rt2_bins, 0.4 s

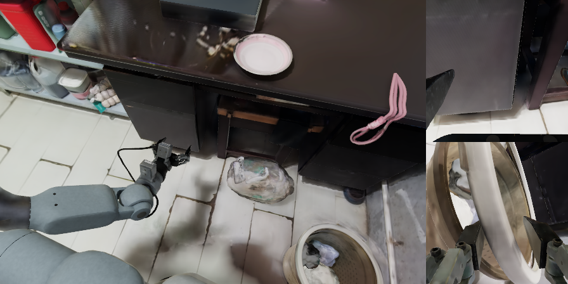R 166 -341 325, 87 33 -38, 46 -24 85, 40. L 457 366 407, 93 6 -37, 6 -100 0, 101. Camera 111 81 1195, 44 18 -88, 39 -92 0

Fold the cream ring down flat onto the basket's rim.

0 106 120 126 128 128 128 154 128 128 128 128 128 128 0
